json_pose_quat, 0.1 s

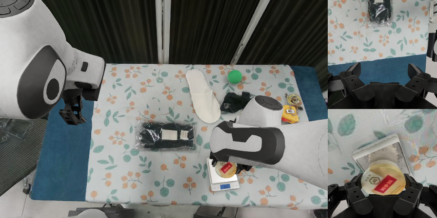R 241 -197 60, -35 9 -93, -25 -97 -1, 72. L 332 243 319, 1 -1 -100, -100 3 -1, 85. Camera 96 25 864, 40 2 -92, 7 -100 2
{"right": {"position": [0.241, -0.197, 0.060], "rotation": [0.025, -0.976, 0.121, 0.182], "gripper": 0.072}, "left": {"position": [0.332, 0.243, 0.319], "rotation": [0.003, 0.698, -0.716, 0.007], "gripper": 0.085}}

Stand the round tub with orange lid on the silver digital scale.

{"right": {"position": [0.241, -0.196, 0.041], "rotation": [0.024, -0.976, 0.128, 0.174], "gripper": 0.032}}
